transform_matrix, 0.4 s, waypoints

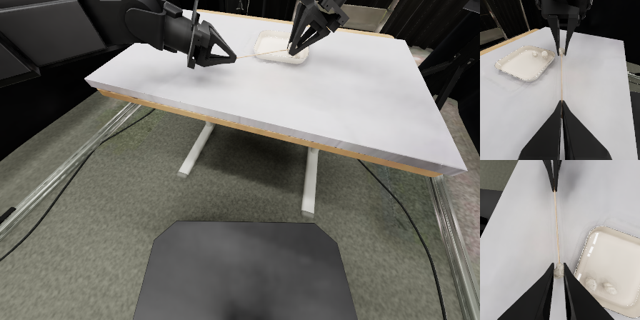R 620 -94 56, -6 47 -88, 99 11 -1, 14. L 595 48 45, 16 -88 -45, -98 -18 1, 1. Base. Camera 219 24 226, 51 0 -86, 2 -100 1
right matrix: -0.093 0.994 -0.062 0.620 0.878 0.111 0.466 -0.094 0.470 -0.011 -0.883 0.056; gripper: 0.014
left matrix: 0.086 -0.983 0.161 0.595 -0.437 -0.183 -0.881 0.048 0.895 0.005 -0.445 0.045; gripper: 0.001
base: 0.000 0.000 0.000

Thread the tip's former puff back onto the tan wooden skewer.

right matrix: -0.075 0.995 -0.059 0.616 0.879 0.094 0.468 -0.063 0.471 -0.017 -0.882 0.054; gripper: 0.008
left matrix: 0.085 -0.984 0.158 0.593 -0.438 -0.179 -0.881 0.047 0.895 0.005 -0.446 0.047; gripper: 0.000
base: 0.000 0.000 -0.001
